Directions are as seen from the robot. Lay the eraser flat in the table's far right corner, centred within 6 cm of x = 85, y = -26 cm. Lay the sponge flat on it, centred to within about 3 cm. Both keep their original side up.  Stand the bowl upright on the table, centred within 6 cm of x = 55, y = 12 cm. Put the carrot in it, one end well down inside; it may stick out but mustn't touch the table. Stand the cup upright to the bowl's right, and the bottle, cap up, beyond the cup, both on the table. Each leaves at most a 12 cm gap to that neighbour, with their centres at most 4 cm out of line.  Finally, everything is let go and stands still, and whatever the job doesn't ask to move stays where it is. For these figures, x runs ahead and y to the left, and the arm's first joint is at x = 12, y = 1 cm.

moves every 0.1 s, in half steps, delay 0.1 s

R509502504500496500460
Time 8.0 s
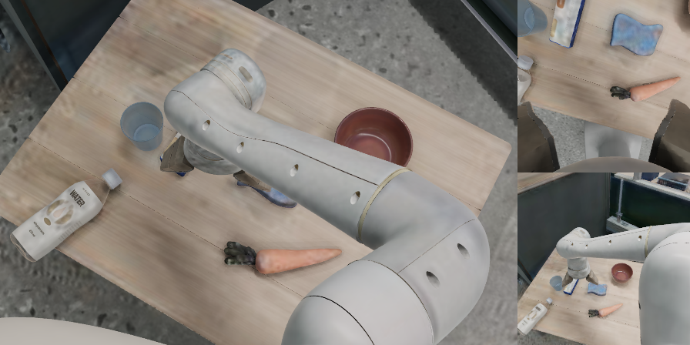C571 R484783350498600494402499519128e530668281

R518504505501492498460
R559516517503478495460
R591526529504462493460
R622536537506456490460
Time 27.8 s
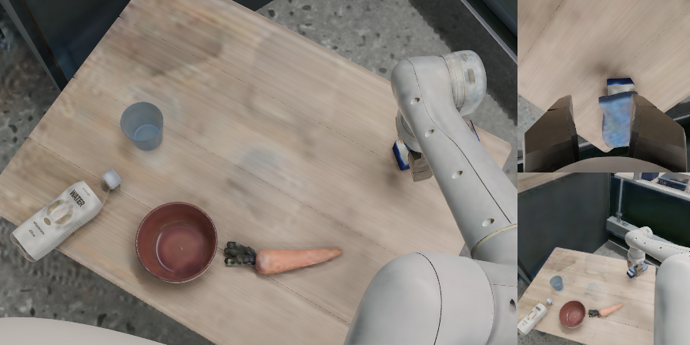C571 R562808365507600501522500402058e553692283

R385482422504504491500
R383486424504504491500
R380486426504502491500
R380488426503502489500
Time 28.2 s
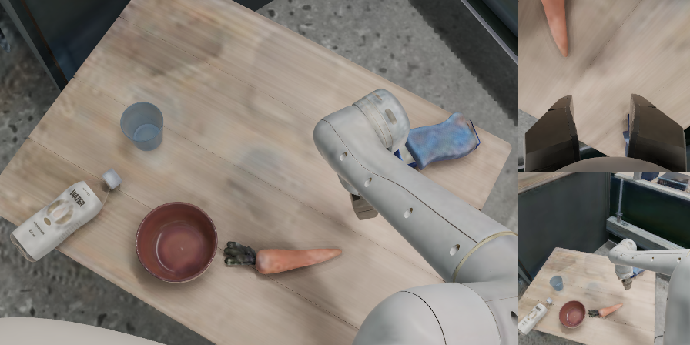C571 R539807347514599502515500401058e548680276

R380500426503502489500
R378512426502502491500
R390534433502500491500
R401552444502498493500
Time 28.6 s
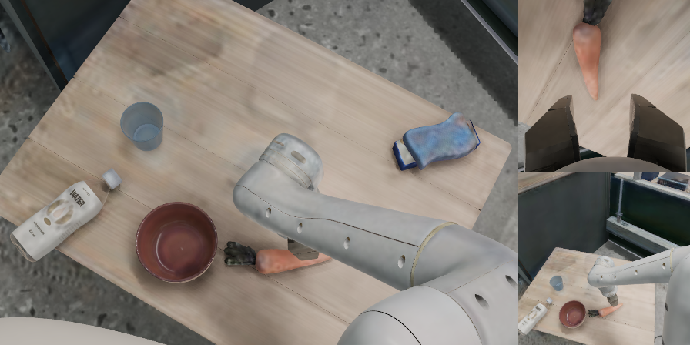C571 R516810331522598503510501400058e541674277

R433536462501498496500
R463512479
R486500494
R494498500
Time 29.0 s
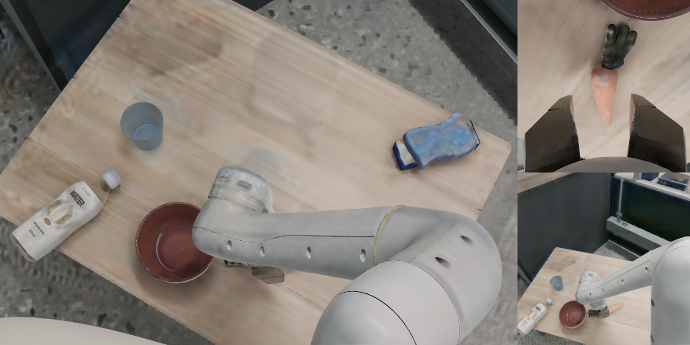C571 R507815326523597503510501400058e537675282

R496498501
R496498501
hold
hold
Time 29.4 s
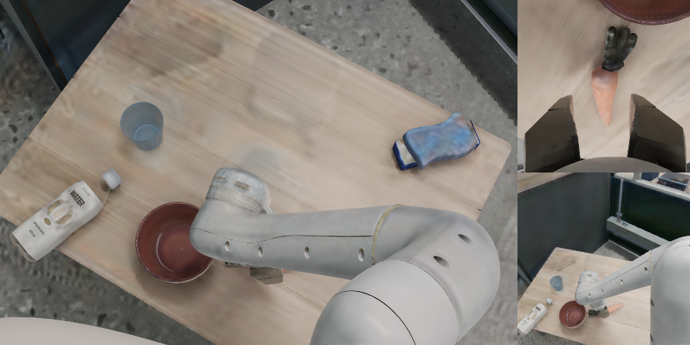C571 R507815326524597503510501401058e537676282

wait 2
R502508501
R504516501
R510538499
R514556498
R513554496
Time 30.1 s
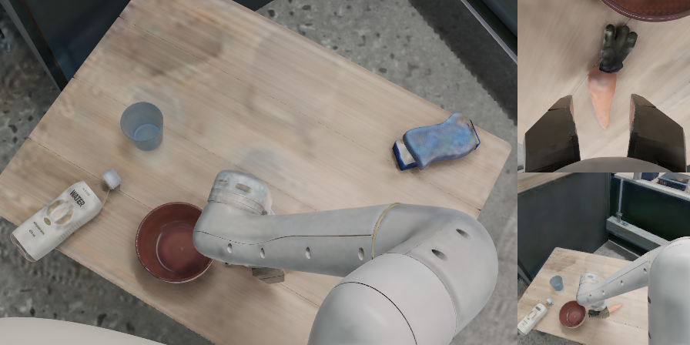C571 R509821327524597505511502401058e537678285

R511546495
R507530496498502501460
R503516497498500501460
R500508500500500500460
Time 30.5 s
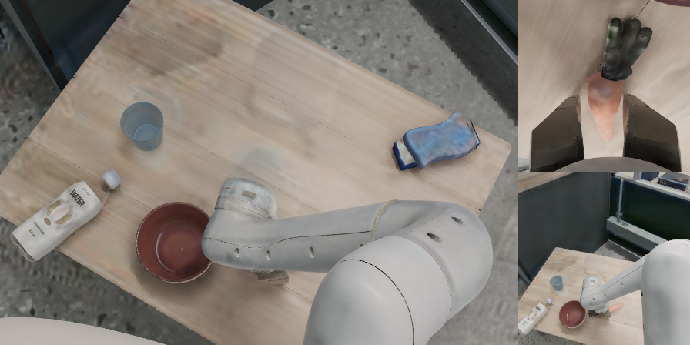C571 R510827326524597503511501401032e537682289

R500504500500500500469
R500502500498500501470
R501502498498500501470
R501494498
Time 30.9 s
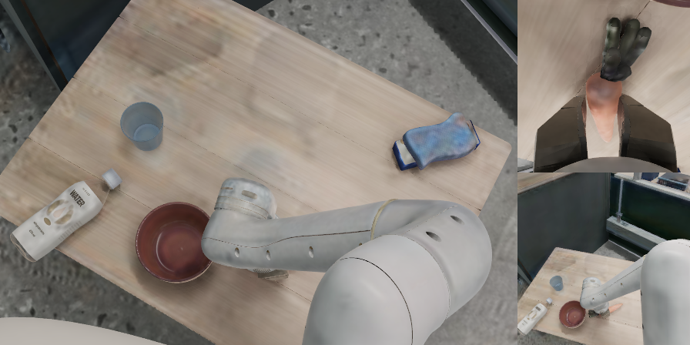C571 R510827327524597503511501401031e537682289

R502484499
R500446500
R501412502
R481390507502500506490
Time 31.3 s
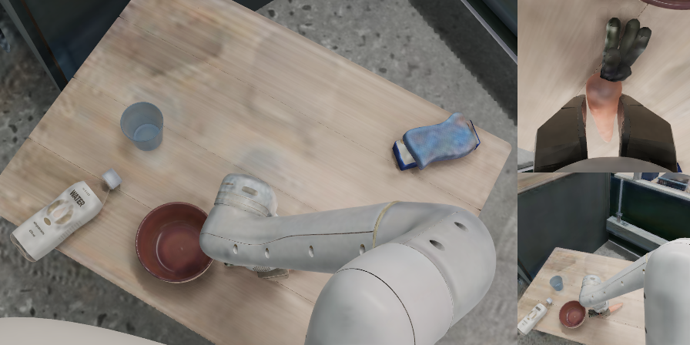C571 R510818326524597502511499401031e537677283

R465386508501498510490
R430394509500494521490
R402406506497492528490
R386428507496492532490
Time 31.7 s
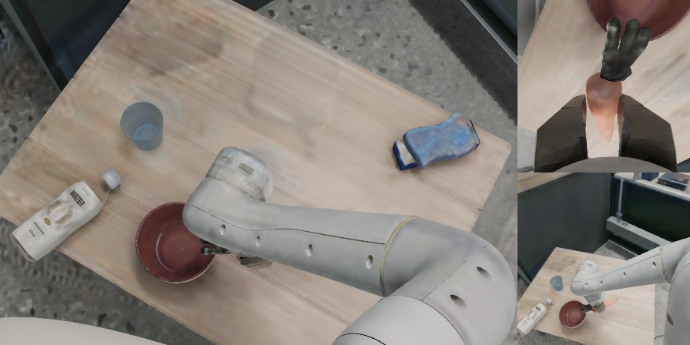C571 R496797326510600500515499401031e537669273

R381446506496492532490
R379470505495490535490
R376488503493490535490
R384510501492492531490
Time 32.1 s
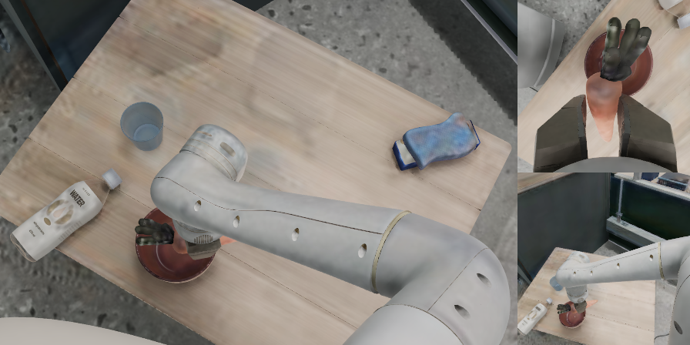C571 R470790327485599496522500402031e537671274

R388524502494490531490
R416554498494492522490
R445578497496496516490
R472576495496496507490
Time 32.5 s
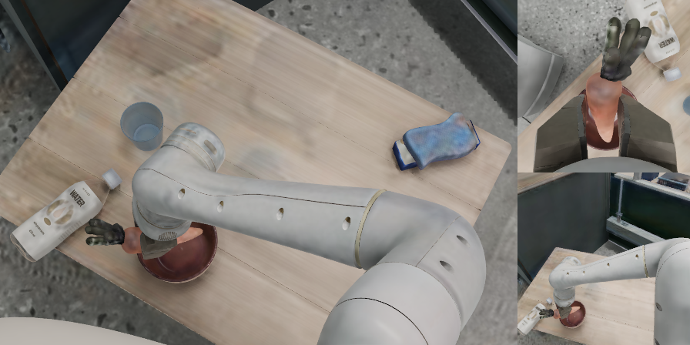C571 R452799328469595493527502404031e536679284

R493564496
R498538499
R499520496
R500508500
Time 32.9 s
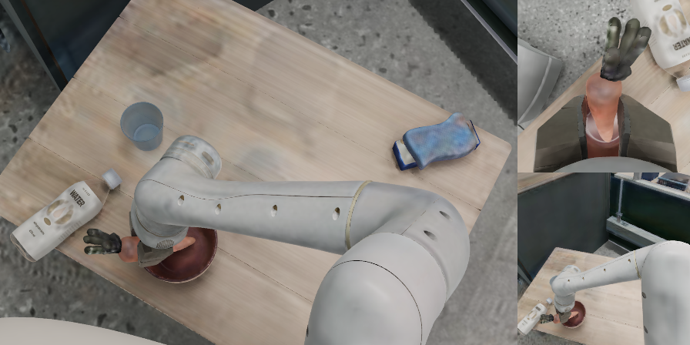C571 R451808327469595491528500404031e535684291

hold
hold
hold
hold
R500500500500500500520
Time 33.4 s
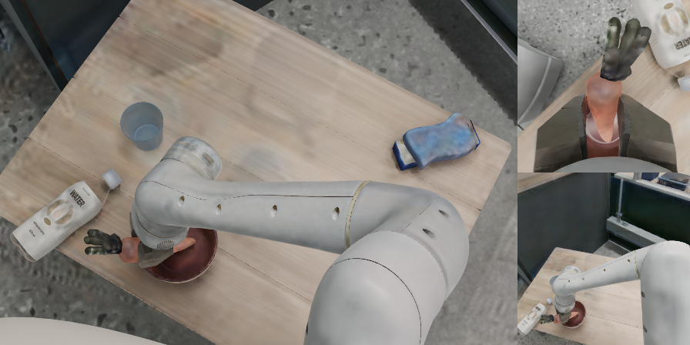C571 R451809327469595491528500404031e535684291

R500498500500500500520
R500498500500500500516
hold
R505484503
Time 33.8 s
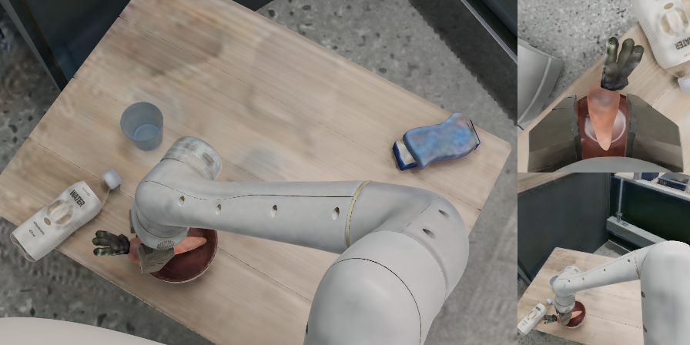C571 R451809327469595491528500404050e535684291

R510470506
R517446531503498497500
R518430551505494495500
R506458590507488490540
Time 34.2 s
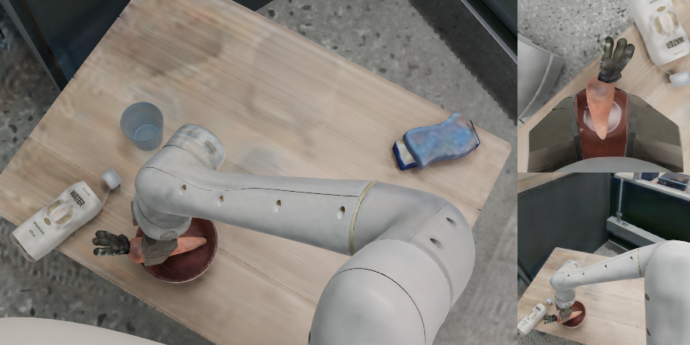C571 R455799332471595491531500405050e534683291

R490494615510482485540
R477518625509478481539
R473524628507478481520
R471526628507478481508
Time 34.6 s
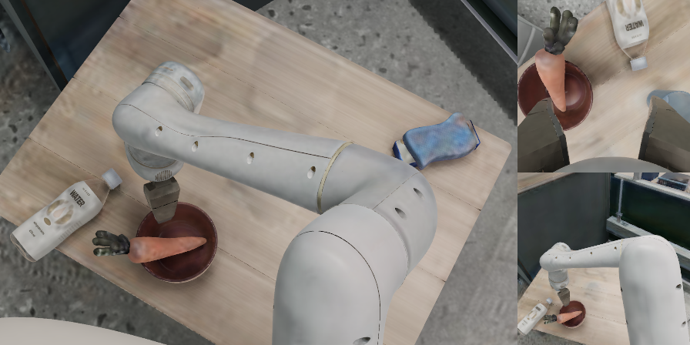C571 R453799358484599495544503410103e523687302

R473528628509478481500
R475526611508480483500
R477524596506484484500
R486516560504490491500
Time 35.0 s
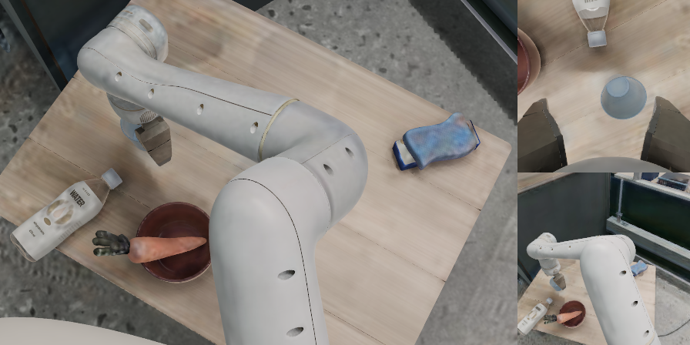C571 R450803383498600500557502418104e508694315

R489512528501494496500
R501506510
hold
hold
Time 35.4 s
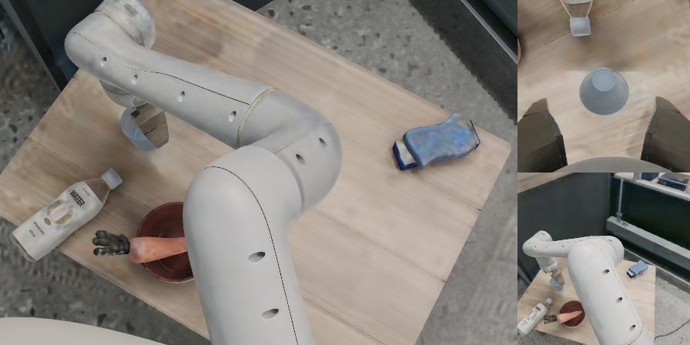C571 R448805386499600501559501419104e502698319

hold
R500508500
R500516500
R500536500
R500554500
